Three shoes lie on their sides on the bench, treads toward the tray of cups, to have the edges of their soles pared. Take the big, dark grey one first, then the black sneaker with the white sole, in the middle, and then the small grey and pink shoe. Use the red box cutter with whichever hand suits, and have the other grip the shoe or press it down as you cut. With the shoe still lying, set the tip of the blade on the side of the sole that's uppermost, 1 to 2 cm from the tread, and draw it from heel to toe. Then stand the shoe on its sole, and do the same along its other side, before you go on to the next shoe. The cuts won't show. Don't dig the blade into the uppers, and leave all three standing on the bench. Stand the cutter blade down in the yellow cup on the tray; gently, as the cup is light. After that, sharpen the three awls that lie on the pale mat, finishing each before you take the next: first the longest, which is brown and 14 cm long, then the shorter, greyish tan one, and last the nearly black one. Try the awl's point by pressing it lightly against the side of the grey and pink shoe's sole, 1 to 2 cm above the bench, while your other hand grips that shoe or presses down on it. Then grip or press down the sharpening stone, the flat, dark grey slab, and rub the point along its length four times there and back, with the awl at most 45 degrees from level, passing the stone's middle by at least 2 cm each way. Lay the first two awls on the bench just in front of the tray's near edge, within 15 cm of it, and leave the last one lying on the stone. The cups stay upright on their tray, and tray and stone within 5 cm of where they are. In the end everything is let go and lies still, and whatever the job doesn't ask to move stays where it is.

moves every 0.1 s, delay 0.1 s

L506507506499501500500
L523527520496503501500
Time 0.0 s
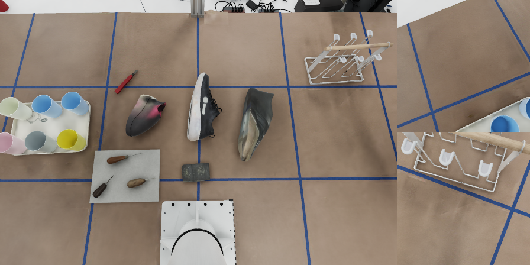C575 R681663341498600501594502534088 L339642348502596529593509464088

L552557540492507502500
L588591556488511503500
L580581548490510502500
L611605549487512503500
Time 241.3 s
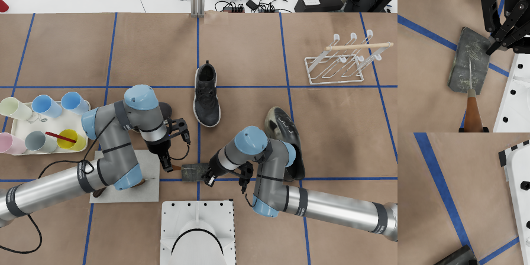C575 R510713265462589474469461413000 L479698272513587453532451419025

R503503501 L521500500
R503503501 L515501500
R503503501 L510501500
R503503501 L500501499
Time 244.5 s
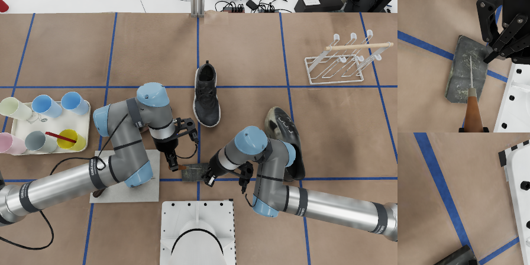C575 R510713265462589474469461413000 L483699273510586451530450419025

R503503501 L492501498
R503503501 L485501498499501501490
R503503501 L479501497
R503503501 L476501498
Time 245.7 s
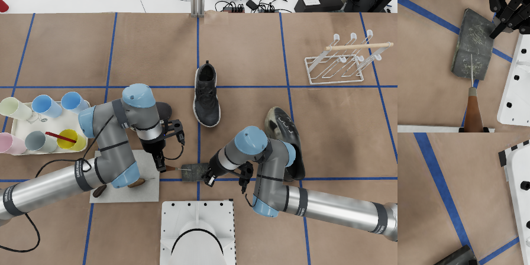C575 R510713265462589474469461413000 L471700272509586450529450419025

R503503501 L489501499
R503503501 L499501500
R503503501 L508501501
R503503501 L515501501500501501490
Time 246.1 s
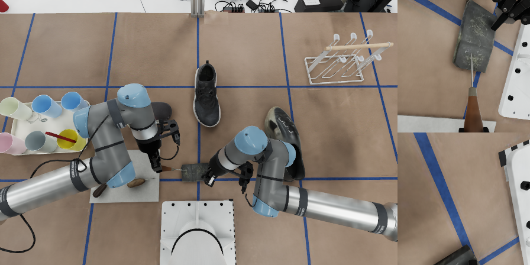C575 R510713265462589474469461413000 L469700272508586449529449419025

R503503501 L520500502
R503503501 L523500501
R503503501 L519500500
R503503501 L520501500
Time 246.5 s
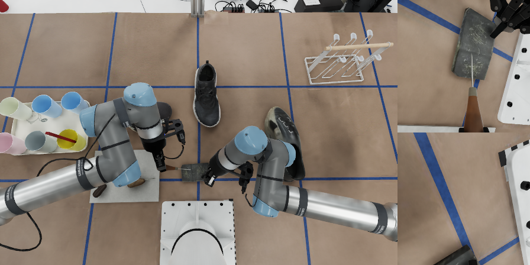C575 R510713265462589474469461413000 L473700272508586449529449419025

R503503501 L520501500
R503503501 L522501501499501500490
R503503501 L523501501
R503503501 L524501501
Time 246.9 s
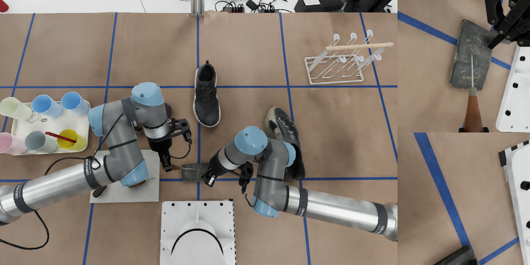C575 R510713265462589474469461413000 L478700273507586449529449419025

R503503501 L521500500
R503503501 L515500499
R503503501 L510500499
R503503501 L500501498
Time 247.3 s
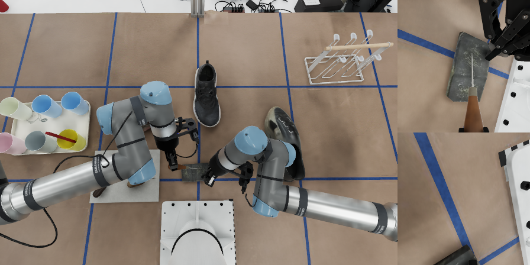C575 R510713265462589474469461413000 L483700273507585449528449419025

R503503501 L492501498
R503503501 L485501498
R503503501 L479501497500501500490
R503503501 L477501498
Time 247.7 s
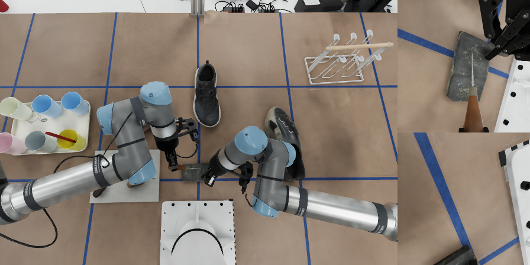C575 R510713265462589474469461413000 L481700273507585448528449419025

R503503501 L480500498
R503503501 L479500498499501501490
R503503501 L478500498
R503503501 L477500498
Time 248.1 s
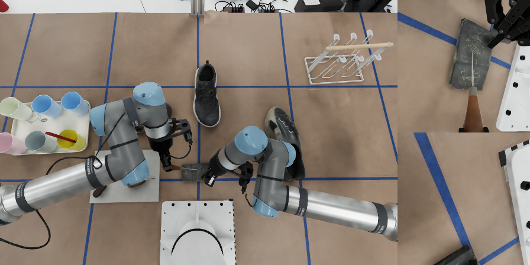C575 R510713265462589474469461413000 L476700273507585448528449419025

R503503501 L476501498
R503503501 L475501498500501500490
R503503501 L478501498
R503503501 L483500499
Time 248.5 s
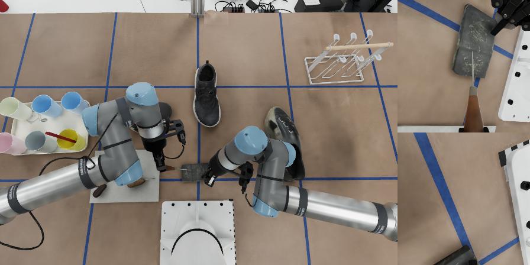C575 R510713265462589474469461413000 L470701272506585448528448419025

R503503501 L489500499500501500490
R503503501 L499500500
R503503501 L508500501
R503503501 L515500501
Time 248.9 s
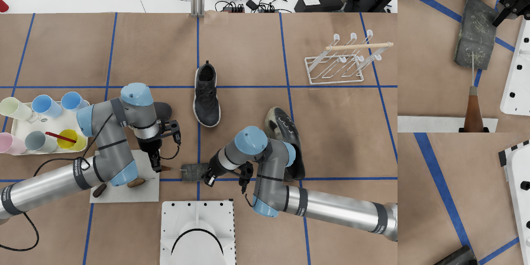C575 R510713265462589474469461413000 L468701272506585448527448419025

R503503501 L520501502499501500490
R503503501 L523501501
R503503501 L519501500
R503503501 L520501500
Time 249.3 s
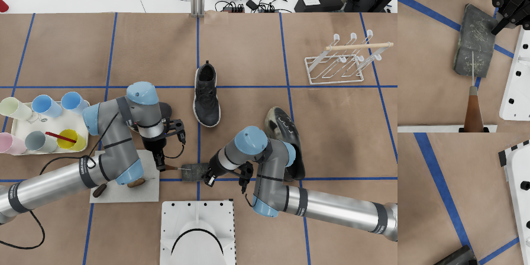C575 R510713265462589474469461413000 L472701273505585448527448419025

R503503501 L521500500
R503503501 L522500500
R503503501 L524500500
R503503501 L524501500500501501490
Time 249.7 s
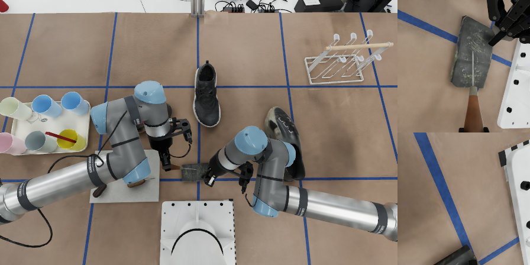C575 R510713265462589474469461413000 L478701273505585447526448419025

R503503501 L520501500
R503503501 L515501500
R503503501 L510501500
R503503501 L500501499
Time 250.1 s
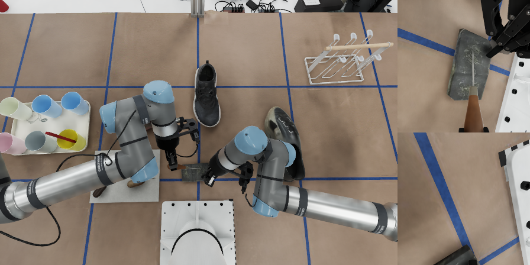C575 R510713265462589474469461413000 L482701274504585447526448419025

R503503501 L492501498
R503503501 L484501498
R503503501 L479501497499501500490
R503503501 L476501498
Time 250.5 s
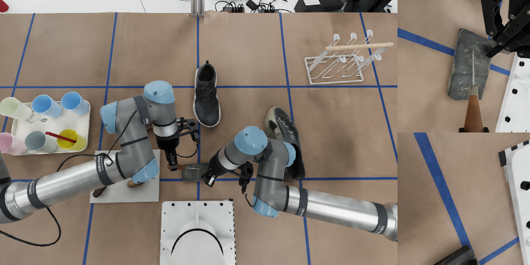C575 R510713265462589474469461413000 L481701273504585447526448419025

R503503501 L479500498
R503503501 L479500498
R503503501 L479500498
R503503501 L477500498500501501490
